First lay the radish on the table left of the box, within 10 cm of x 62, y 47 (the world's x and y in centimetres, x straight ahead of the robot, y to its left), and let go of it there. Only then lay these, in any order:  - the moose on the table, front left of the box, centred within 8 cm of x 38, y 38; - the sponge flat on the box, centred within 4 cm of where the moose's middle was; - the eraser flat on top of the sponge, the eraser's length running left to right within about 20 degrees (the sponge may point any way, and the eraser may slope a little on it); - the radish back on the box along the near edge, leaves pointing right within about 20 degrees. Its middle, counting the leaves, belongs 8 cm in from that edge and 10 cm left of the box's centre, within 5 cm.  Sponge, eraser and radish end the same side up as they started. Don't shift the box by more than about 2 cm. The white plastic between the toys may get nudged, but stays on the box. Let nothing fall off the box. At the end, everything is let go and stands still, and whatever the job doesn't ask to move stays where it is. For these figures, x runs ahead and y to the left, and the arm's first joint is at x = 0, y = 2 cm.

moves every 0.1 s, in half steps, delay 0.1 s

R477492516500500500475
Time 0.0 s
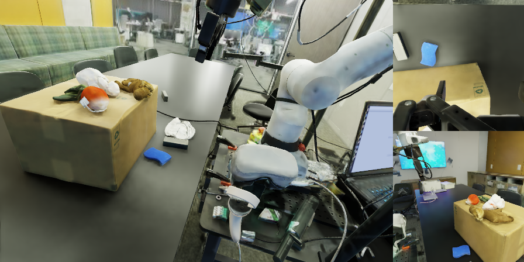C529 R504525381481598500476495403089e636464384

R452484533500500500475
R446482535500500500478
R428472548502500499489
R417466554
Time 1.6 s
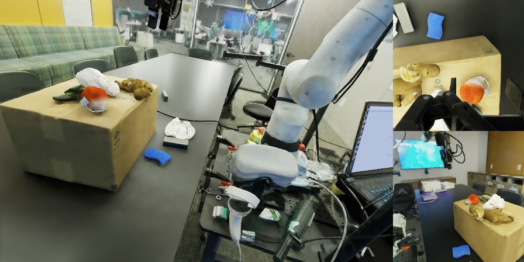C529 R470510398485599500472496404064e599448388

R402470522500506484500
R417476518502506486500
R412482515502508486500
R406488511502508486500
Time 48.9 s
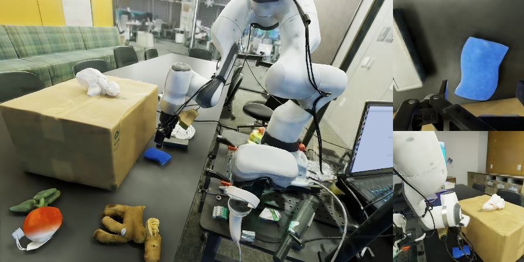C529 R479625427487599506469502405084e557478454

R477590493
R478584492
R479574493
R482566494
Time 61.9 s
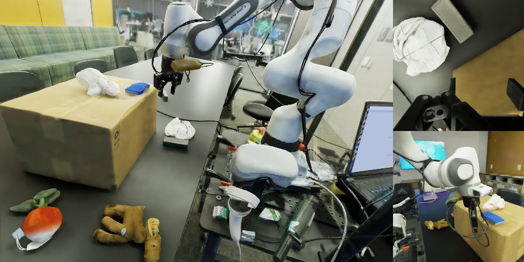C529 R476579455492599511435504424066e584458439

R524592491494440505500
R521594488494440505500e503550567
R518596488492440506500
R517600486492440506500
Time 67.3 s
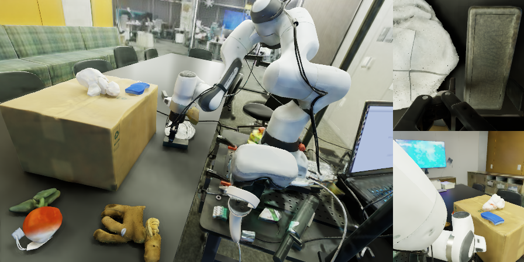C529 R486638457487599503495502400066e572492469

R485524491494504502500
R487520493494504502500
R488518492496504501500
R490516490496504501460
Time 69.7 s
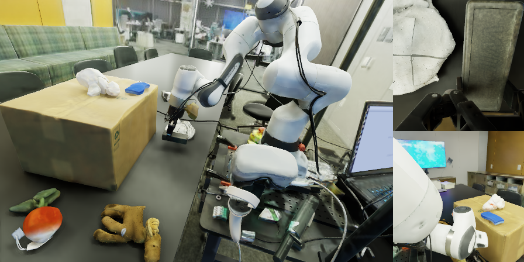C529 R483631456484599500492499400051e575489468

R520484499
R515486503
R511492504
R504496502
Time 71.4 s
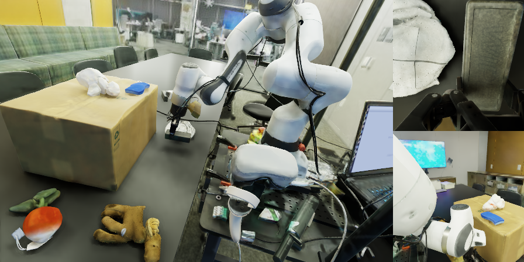C529 R486629456486599501493500400051e576486466

R496502501
hold
hold
hold
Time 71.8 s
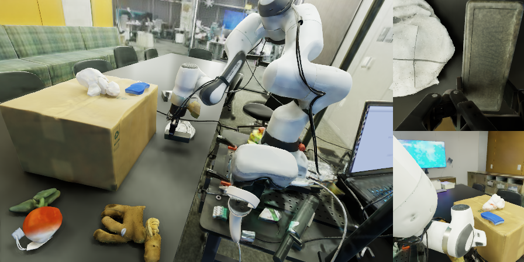C529 R486629456486599501493500400051e576486467

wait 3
R506474501500510500490
R508450501500522500490
R508416501500538500490
R517390505502548499490
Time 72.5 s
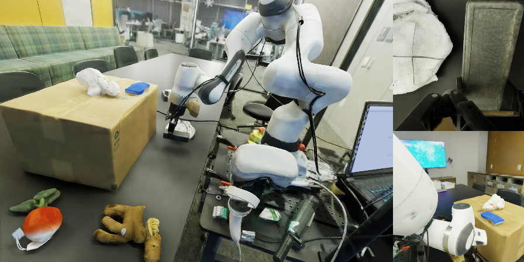C529 R484627456485599500489498401051e577485466

R522380505503556497490
R527380504506558495490
R528388503507560492490
R525396503507560492490
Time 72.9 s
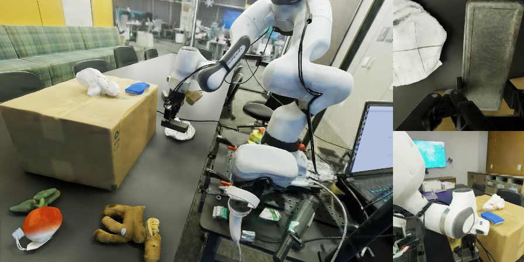C529 R481610456484599501466496406051e581475459

R518404503507562492490
R513410507508562494490
R508416509506562495490
R502418512506562495490
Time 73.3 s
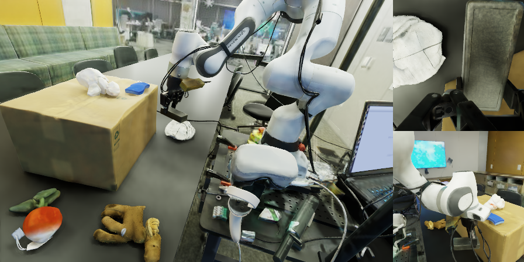C529 R479595456487599505441496419051e583465449

R498422514506564495490
R491420518506564495490
R483420521506564495490
R479418522507564497490
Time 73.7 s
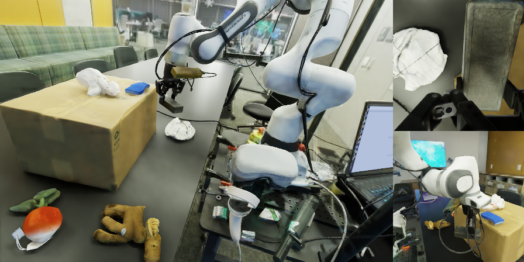C529 R476584455490599507421497439051e583459441

R474418526507564497490
R473420527507564497490e477474446
R467420529506564495490e470478450
R461420529506564495490
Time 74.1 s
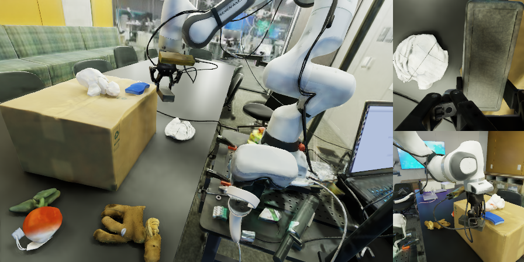C529 R471572456493599510407497463051e581456435

R451420529506564495490
R441420529507564497490
R428434532507562497490
R421444535507560497490
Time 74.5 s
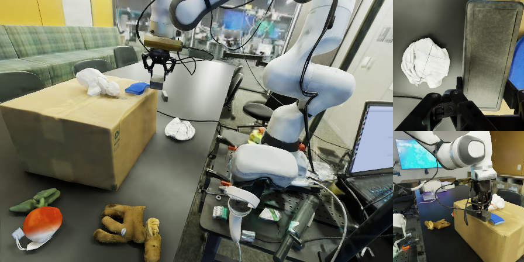C529 R463561458497599511400498490051e576455432

R434460533507548497490
R437488530503540497490
R441512529502532499490
R444530529500528500490
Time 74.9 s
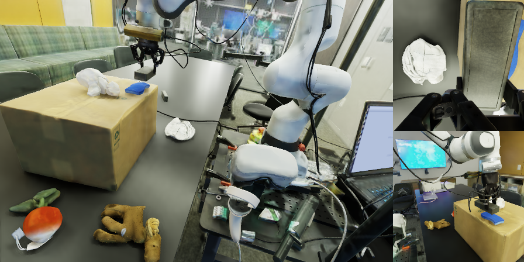C529 R454556460501599514400500509051e567456431

R456532528499522498490
R469538522499516498490
R481538521500512500490
R488536520500510500490
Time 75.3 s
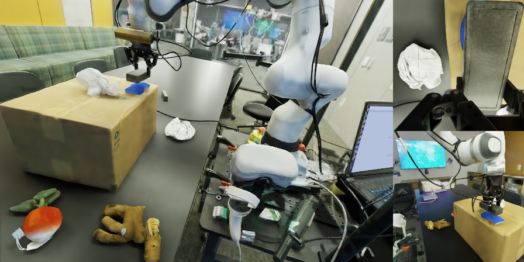C529 R447560462502599513402500518051e560461436

R492532519503508500490
R492524519503508500490
R493522516504508502490
R493520516504508502490
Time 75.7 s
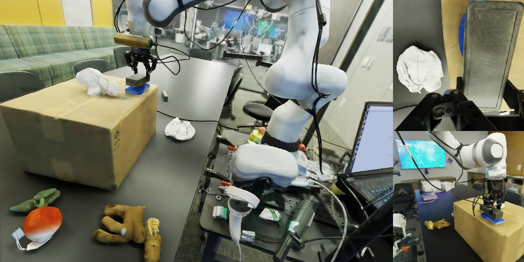C529 R447565462504599512402501519051e558463439

R493522516504508502490
R493522516505506503490
R491516515504506505490
R491512515504506505490
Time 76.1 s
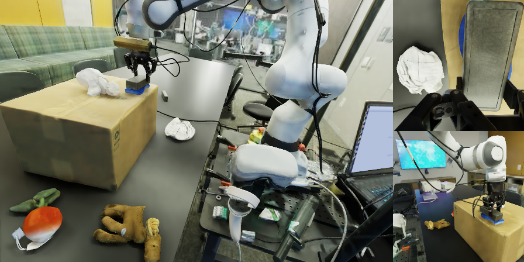C529 R447567463505599512402502519051e557464439

R490508516504506505490
R490506516504506505490
R490506516504506505490
R490506516504508505490
R493504513504506505490
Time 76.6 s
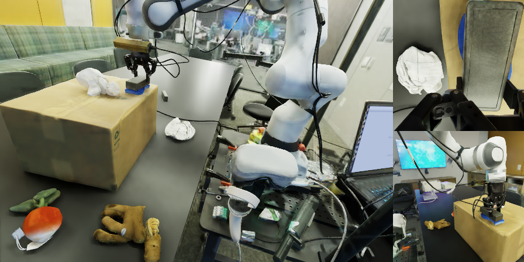C529 R446568463504599512402502520051e557465440

R495504509
R497502505
hold
hold
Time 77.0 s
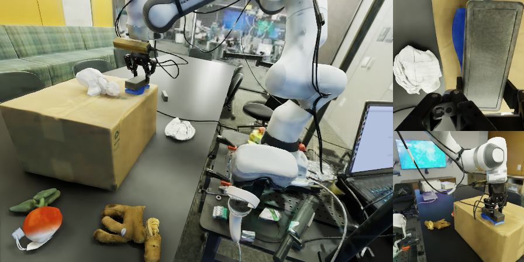C529 R445568465503599514402500522051e557465440

hold
R502500499500500500517
R502500499500500500517
R502500499500500500517
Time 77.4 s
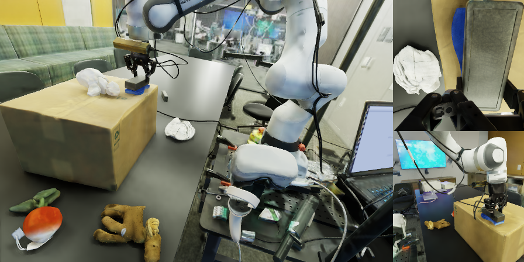C529 R445568465503599514402500522054e557465440

R502500499500500500511
hold
hold
hold
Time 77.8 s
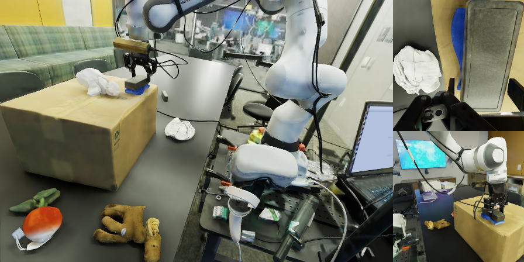C529 R445568464503599514402500522068e557465440

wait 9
R501466494
R498432491500498500500
R483404457497492500500
R475386428497484497500
R471408410498480494500
R470438406498478494500
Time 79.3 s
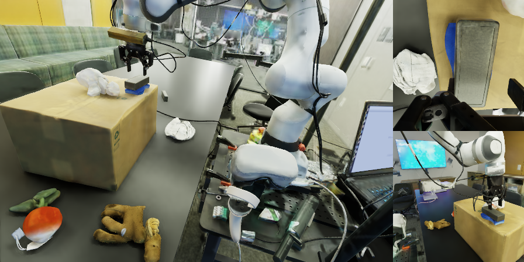C529 R441559458500599513402497519068e557463437

R470466409497478493500
R482482433495482494500
R480490437494482492500
R476494435494482492500
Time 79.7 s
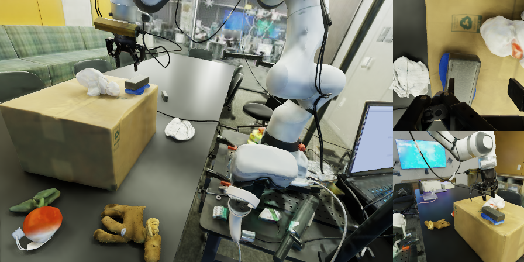C529 R435554444498599514401497510068e554462433

R468498425492480493500
R471498439494482492500
R470504437494480492500
R467506439495480494500
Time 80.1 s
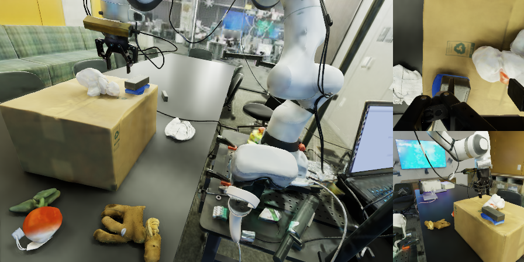C529 R431554433498599512400497503068e551463432

R460510432495476494500
R467508447497480493500
R468510444497480493500
R467510439497478493500
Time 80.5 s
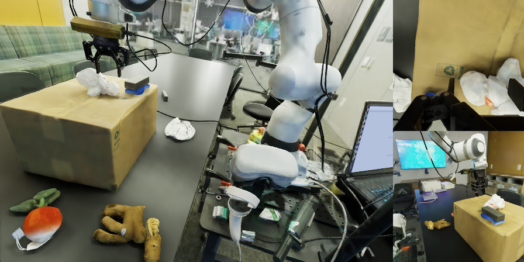C529 R426556422497599511400497495068e546466431

R463512432497476493500
R472510446497480493500
R471512441497478493500
R470514440497478493500
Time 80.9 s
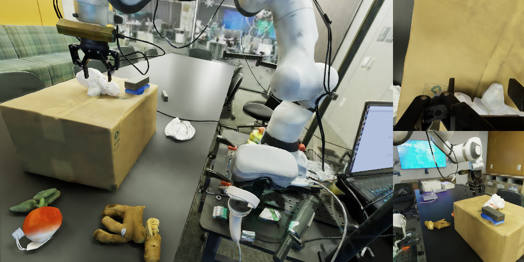C529 R422558411496600509401497486068e540469430

R466516432497476493500
R472512446498480494500
R472514443498478494500
R472516440498476491500
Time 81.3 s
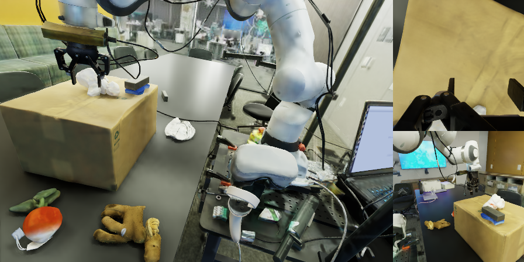C529 R418560400495600507403497477068e535473428

R470518431498474491500
R475516446498480491500
R475518440499480493500
R475520440499478493500
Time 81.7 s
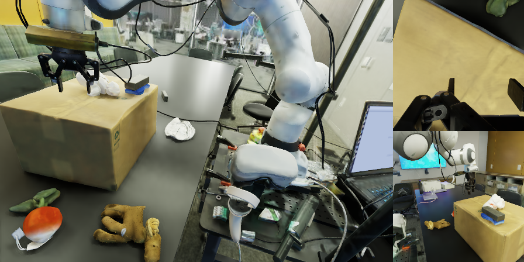C529 R414563388495600506405497468068e529477425

R473522432499476493500
R479520445499478493500
R479528445498478491500
R479536445498478491500
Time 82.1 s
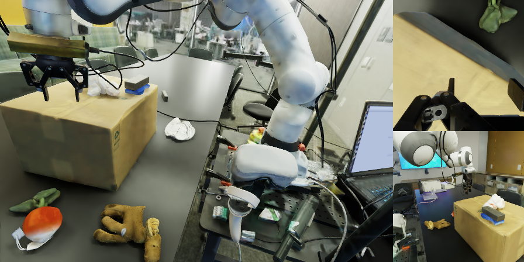C529 R411566377495600504409497460068e524481421

R477542439498476491500
R480538452499480493500
R482546453501480492500
R484554454501480492500
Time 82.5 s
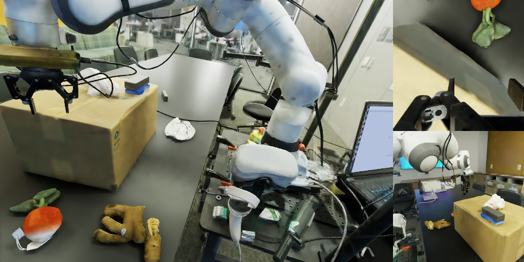C529 R409571367495600503413497452068e519486417

R483562450499478493500
R484552461499482493500
R483560463499480493500
R481566464499480496500
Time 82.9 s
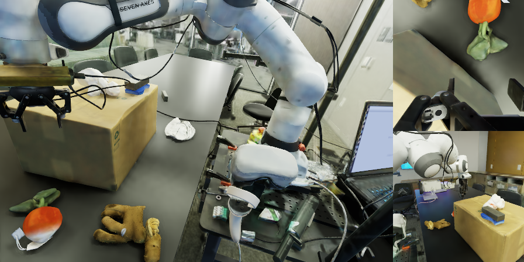C529 R408579358497600502417499445068e515492413

R481576461499478496500
R482566468499482496500
R482572468499482496500
R481578469497482497500
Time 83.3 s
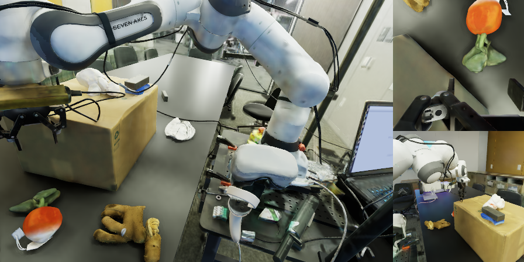C529 R408588352499600502421500438068e512498409

R481582469499480498500
R483572475499482498500
R484568480499484498500
R485560484499486498500
